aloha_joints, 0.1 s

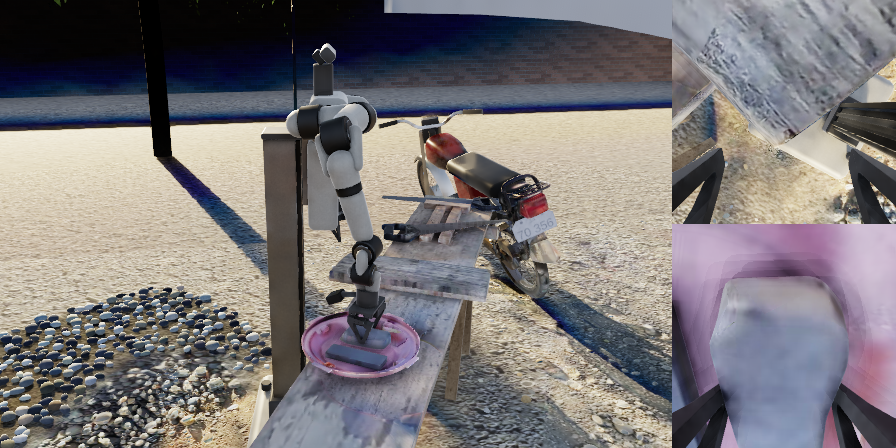R joints -8 98 -64 -99 -80 -17 -3, 149 -465 31, 0 2 -100, 40 91 1, 64. L joints 9 85 -78 -147 4 35 19, 115 90 86, 20 -37 -90, -88 -47 0, 79. Torso joints 709. Base. Camera 73 -1857 845, 0 94 -34, 100 0 0
[0.157, 1.479, -1.368, -2.564, 0.061, 0.615, 0.338, 0.88, -0.142, 1.704, -1.117, -1.733, -1.396, -0.298, -0.060, 0.71, 0.709, 0.000, 0.000, 0.000]

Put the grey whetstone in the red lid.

[0.157, 1.479, -1.368, -2.564, 0.061, 0.615, 0.338, 0.89, -0.134, 1.692, -1.107, -1.712, -1.399, -0.297, -0.060, 0.88, 0.709, 0.000, 0.000, 0.000]
